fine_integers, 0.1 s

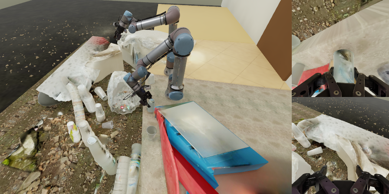R 631 -315 494, 54 15 -83, 38 -92 8, 87. L 203 391 252, -65 28 -71, -39 -92 0, 61. Camera 192 1258 1171, 5 -72 -69, -100 -6 0
63092,-31495,49415,-29075,-6048,-8992,8722,20290,39118,25159,-27154,5576,11194,6087

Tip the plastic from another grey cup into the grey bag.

63095,-31475,49415,-29079,-6039,-9004,8757,20260,39044,24758,-27138,5570,11229,1981
